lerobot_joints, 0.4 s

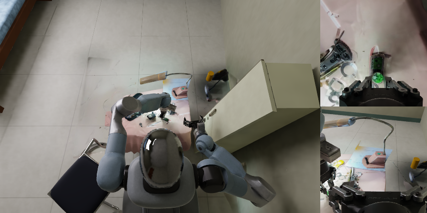R joints -78 35 17 136 61 -29 43, 437 -231 228, 83 7 -55, 11 -99 5, 104. L joints -28 -92 101 -57 -40 24 49, 517 -37 24, 0 0 -100, -92 40 0, 25. Camera -95 11 1386, 47 -2 -88, -2 -100 1
{"right_j1.pos": -78.4, "right_j2.pos": 35.5, "right_j3.pos": 17.0, "right_j4.pos": 136.4, "right_j5.pos": 60.9, "right_j6.pos": -29.5, "right_j7.pos": 43.4, "right_grip.pos": 100, "left_j1.pos": -28.2, "left_j2.pos": -92.4, "left_j3.pos": 101.3, "left_j4.pos": -56.6, "left_j5.pos": -40.0, "left_j6.pos": 24.4, "left_j7.pos": 49.2, "left_grip.pos": 24}

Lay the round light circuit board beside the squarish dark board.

{"right_j1.pos": -78.4, "right_j2.pos": 35.5, "right_j3.pos": 17.0, "right_j4.pos": 136.4, "right_j5.pos": 60.9, "right_j6.pos": -29.5, "right_j7.pos": 43.4, "right_grip.pos": 100, "left_j1.pos": -26.5, "left_j2.pos": -91.5, "left_j3.pos": 98.1, "left_j4.pos": -56.3, "left_j5.pos": -36.1, "left_j6.pos": 25.5, "left_j7.pos": 50.2, "left_grip.pos": 38}
